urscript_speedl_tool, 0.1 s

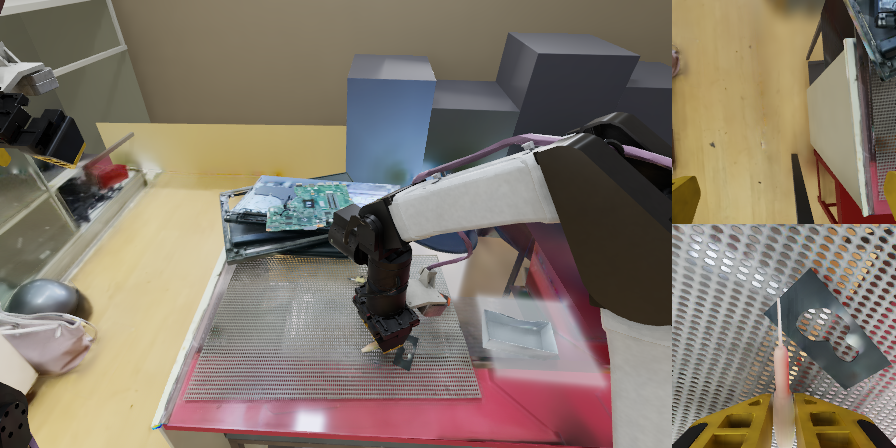R 75 502 349, 2 100 -3, 42 -4 -91, 11. L -396 219 428, 5 90 43, 100 -1 -9, 94. Camera 525, 0 61 79, 100 0 0

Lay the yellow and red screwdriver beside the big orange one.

speedl(in_tool([0.036, -0.040, -0.043, -0.04, 0.01, -1.40]), a=5) # right
rq_move(238) # right
speedl(in_tool([0.000, 0.000, 0.000, 0.00, 0.00, 0.00]), a=5) # left
rq_move(0) # left
